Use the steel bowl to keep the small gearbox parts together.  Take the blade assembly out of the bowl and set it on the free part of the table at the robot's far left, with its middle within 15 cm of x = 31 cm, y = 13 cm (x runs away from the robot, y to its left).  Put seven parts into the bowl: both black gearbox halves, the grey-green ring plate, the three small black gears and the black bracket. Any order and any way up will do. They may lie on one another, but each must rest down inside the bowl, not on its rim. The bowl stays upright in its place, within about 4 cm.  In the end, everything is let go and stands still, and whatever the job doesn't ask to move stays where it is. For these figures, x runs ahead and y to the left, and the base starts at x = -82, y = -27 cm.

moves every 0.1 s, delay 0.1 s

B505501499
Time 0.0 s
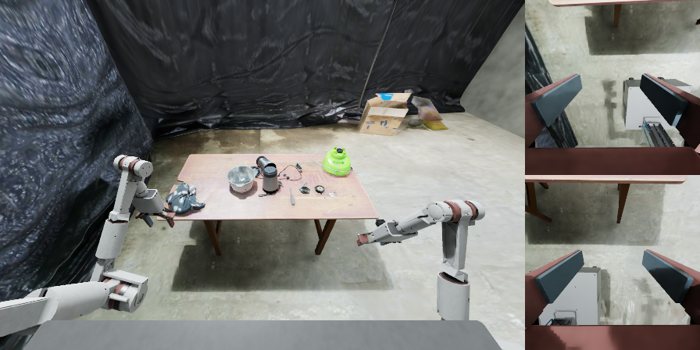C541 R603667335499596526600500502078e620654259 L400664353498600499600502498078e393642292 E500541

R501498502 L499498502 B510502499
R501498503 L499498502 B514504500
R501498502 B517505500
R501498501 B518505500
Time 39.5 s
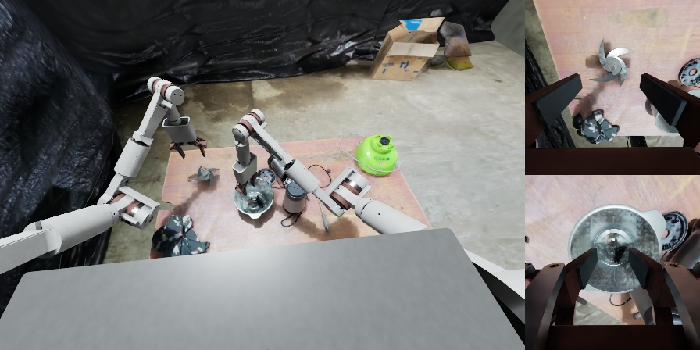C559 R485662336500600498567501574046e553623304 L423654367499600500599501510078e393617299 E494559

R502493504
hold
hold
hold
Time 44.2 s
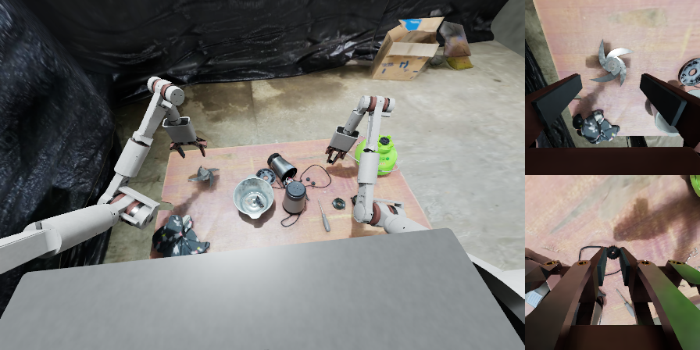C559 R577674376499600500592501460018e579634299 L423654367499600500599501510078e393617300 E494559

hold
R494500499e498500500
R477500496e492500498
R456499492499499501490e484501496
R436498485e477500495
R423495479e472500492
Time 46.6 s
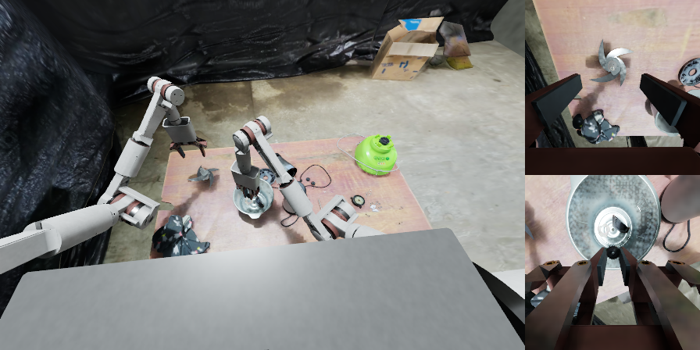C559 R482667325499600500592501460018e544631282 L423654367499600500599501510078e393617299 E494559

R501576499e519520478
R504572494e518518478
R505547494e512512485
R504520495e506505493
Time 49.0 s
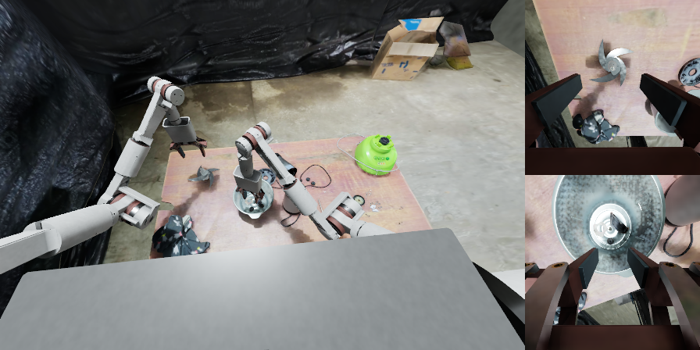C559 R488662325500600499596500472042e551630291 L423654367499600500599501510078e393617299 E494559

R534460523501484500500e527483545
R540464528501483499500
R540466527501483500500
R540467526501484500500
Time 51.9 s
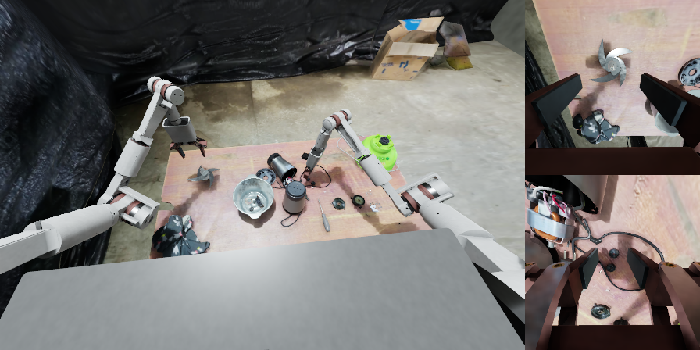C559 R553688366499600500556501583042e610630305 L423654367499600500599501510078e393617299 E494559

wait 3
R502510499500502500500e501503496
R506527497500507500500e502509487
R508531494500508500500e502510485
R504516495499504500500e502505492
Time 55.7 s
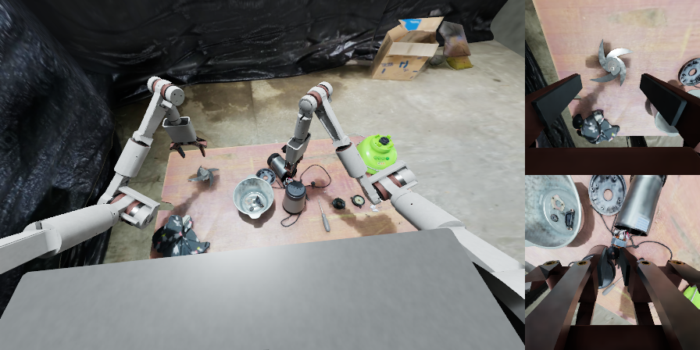C559 R521657347500600500564500577018e583626311 L423654367499600500599501510078e393617299 E494559

R411528439e430516453
R440514456499498501490e454508466
R474504478e482503485
R495501495
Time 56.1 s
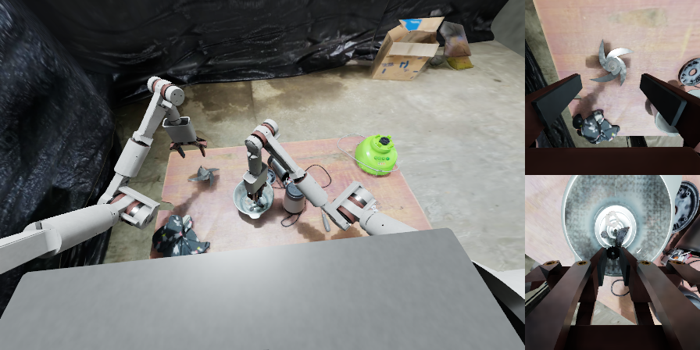C559 R490668325500600499562501579018e558632295 L423654367499600500599501510078e393617299 E494559

hold
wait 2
R499514501e505505495
R498547502e512513485
R501570499e518519478
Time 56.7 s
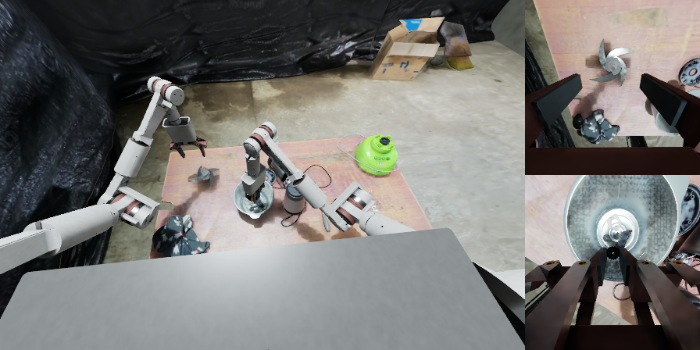C559 R489673326499600500562501578018e559633294 L423654367499600500599501510078e393617299 E494559

R505560495e516516481
R504527496e508507491
R501506499
hold
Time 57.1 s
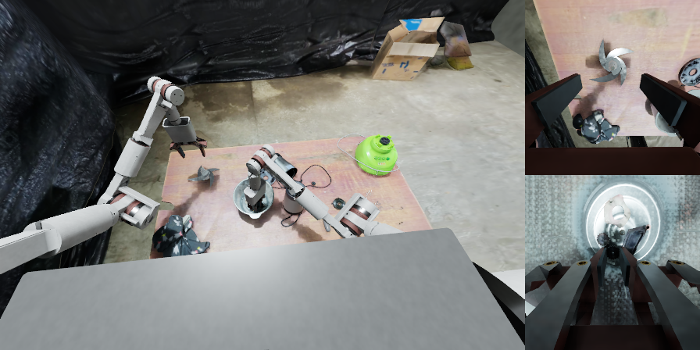C559 R490692325500600499563501578018e564638288 L423654367499600500599501510078e393617299 E494559

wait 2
R501500500500500500514
R500500500500500500509
R500500500500500500507
hold
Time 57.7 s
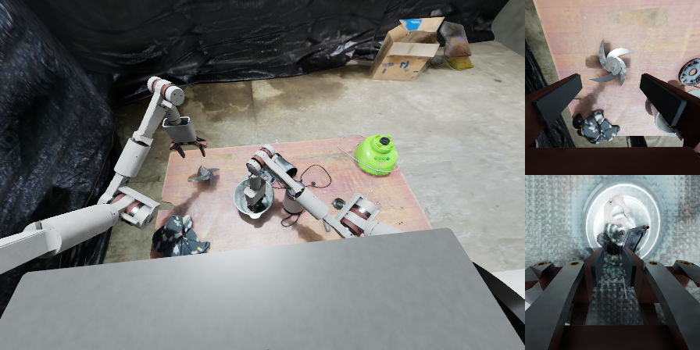C559 R490692325500600499562501578027e564638288 L423654367499600500599501510078e393617299 E494559

hold
hold
R500485500
R500470500
R498466501
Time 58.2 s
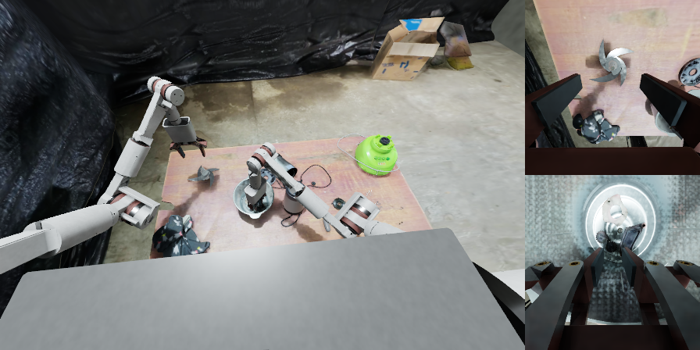C559 R491686325501600499562501578027e563636290 L423654367499600500599501510078e393617299 E494559

R499468501
R499467501e497490517
R499468501e498489518
R510460508501507501517
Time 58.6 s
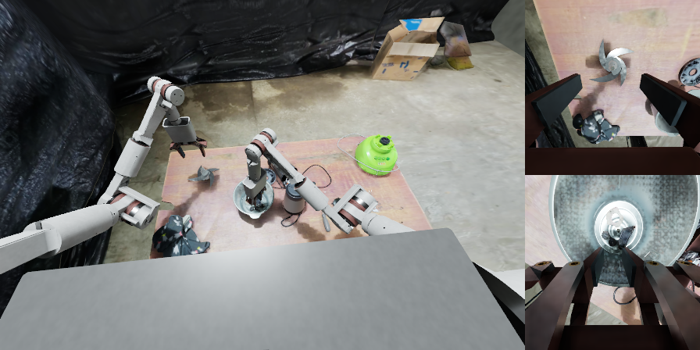C559 R491672325500600499563501578027e561633295 L423654367499600500599501510078e393617299 E494559

R520452512501515501517
R528455516501518500511
R534459519501518500500
R538464520501517501500e516489521
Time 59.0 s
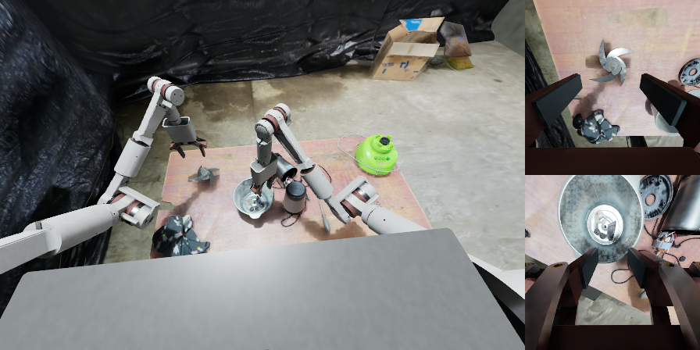C559 R502653330500600499579501561043e562628302 L423654367499600500599501510078e393617299 E494559

R541466522500518501500e519489523
R542468523500518500500
R541467522501517500500
R523481513501510500500
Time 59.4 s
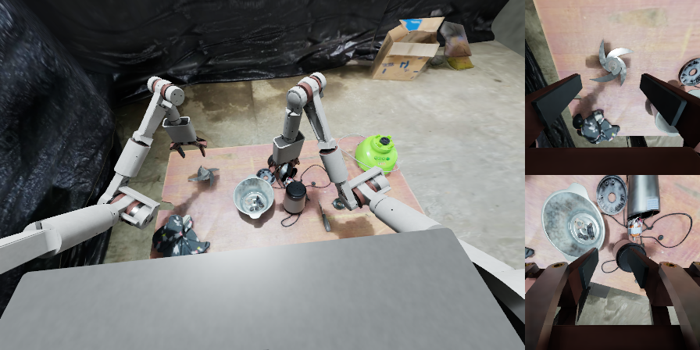C559 R520639339500600499593500538043e567624309 L423654367499600500599501510078e393617299 E494559

R505495504
hold
hold
R503510506499503501500e506506495
R516537521498512504500e520519484
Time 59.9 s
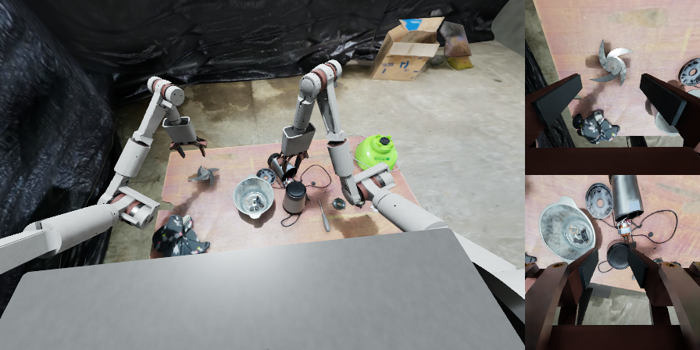C559 R522639342499600500594501534043e572625309 L423654367499600500599501510078e393617299 E494559

R538570535498522504500e537532469
R564594538498527501500e547537457
R582599529498527498500e548533453
R586589516499523496500e543526456
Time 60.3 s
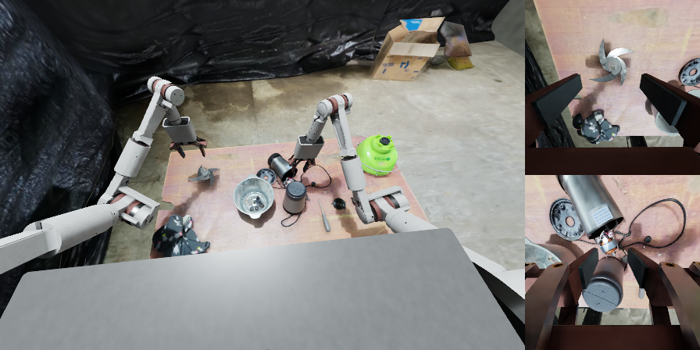C559 R544673359495600500600505498043e585636297 L423654367499600500599501510078e393617300 E494559

R560556503499514496500e528514471
R527523499499506498500e512505489
R505504499
hold
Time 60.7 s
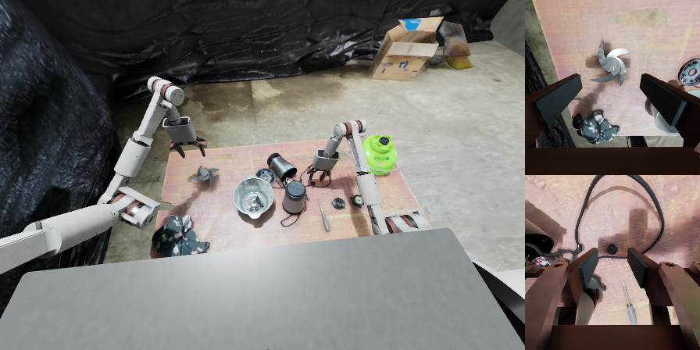C559 R561689360500600499599500485043e595641287 L423654367499600500599501510078e393617299 E494559

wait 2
R500510501e500501498
R499527502e500503493
R500531501e499503492
R500515499e499502497
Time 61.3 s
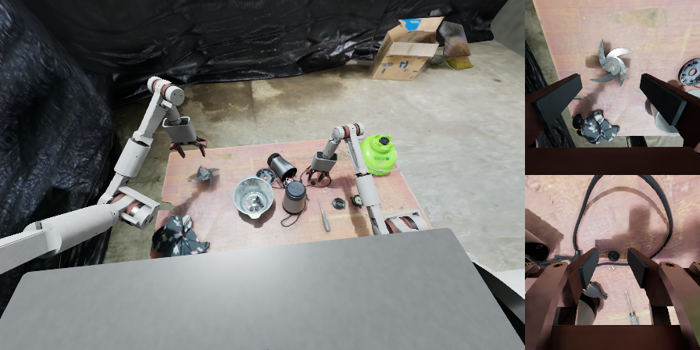C559 R560695361499600500599501484043e595642286 L423654367499600500599501510078e393617300 E494559

R500503499
hold
hold
hold
R500500500500500500460
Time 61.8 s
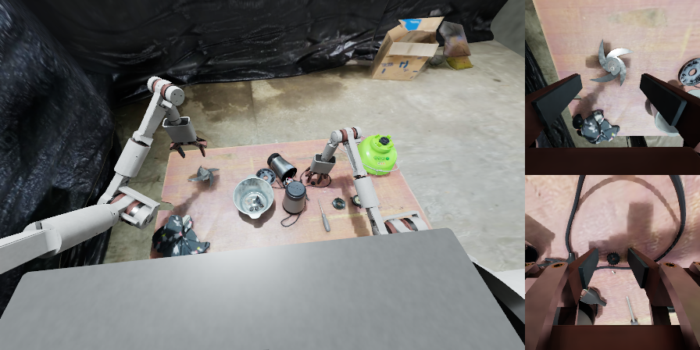C559 R560697361499600500599501484043e595642285 L423654367499600500599501510078e393617300 E494559

R500500500500500500460
R500500500500500500471
R500500500500500500483
R500500500500500500483
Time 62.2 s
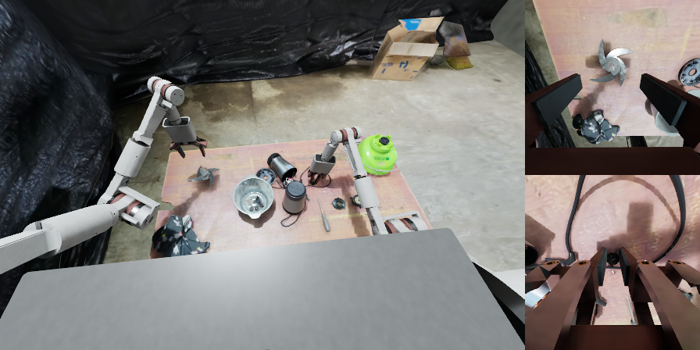C559 R560697361499600500599501484018e595642286 L423654367499600500599501510078e393617300 E494559

R500500500500500500483
R500488500
R500475500
R500464501
R500456502
R489451499
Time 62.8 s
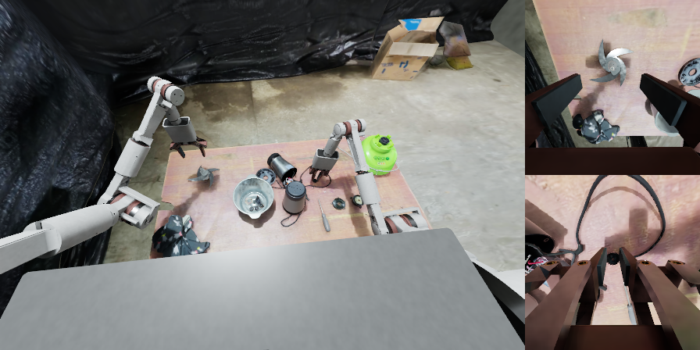C559 R560683360500600499599500485018e593640290 L423654367499600500599501510078e393617300 E494559

R478451494500499499490
R468455491
R462459489
R457463486
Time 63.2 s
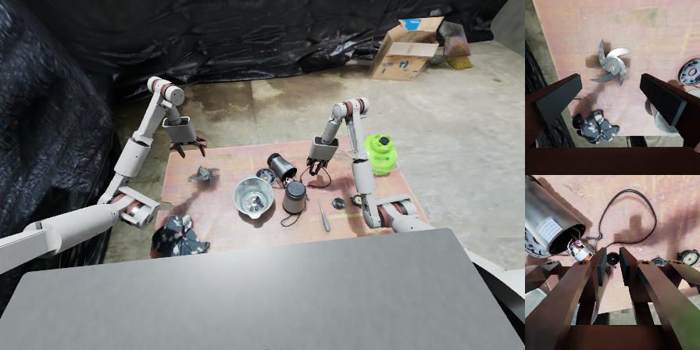C559 R549664356500600498599499485018e584635298 L423654367499600500599501510078e393617299 E494559

R455466486
R454466484
R455467485
R473481492
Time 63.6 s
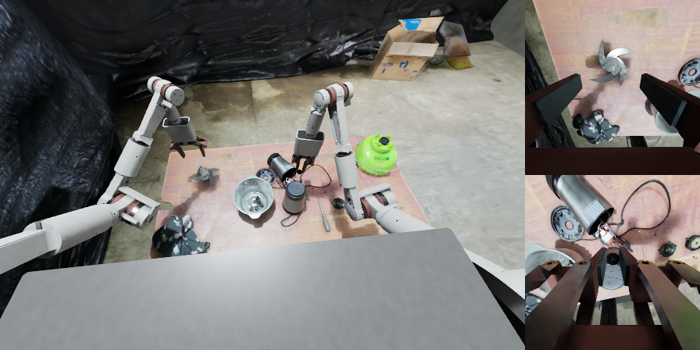C559 R530649349500600498599499485018e571631302 L423654367499600500599501510078e393617299 E494559

R492495498
hold
hold
hold
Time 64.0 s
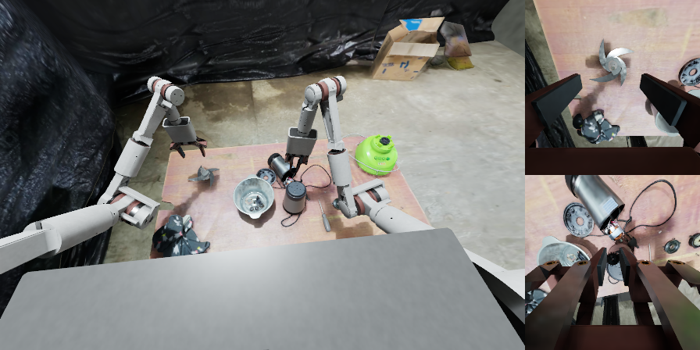C559 R527648348500600499599500487018e563629300 L423654367499600500599501510078e393617300 E494559

hold
R474514494e486503490
R417544476499501500490e456507467
R375561451499500500490e435506449
R398546450500498501490e448501456
R453518471e476500478
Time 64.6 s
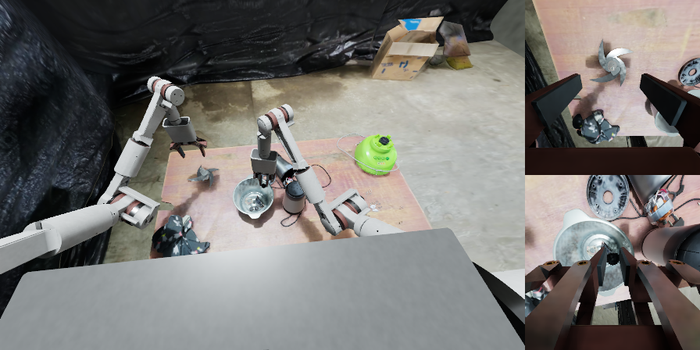C559 R488667333499600499599500485018e550631290 L423654367499600500599501511078e393617299 E494559

R492502493
hold
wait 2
R499514502e503503497
R500547504e510511488
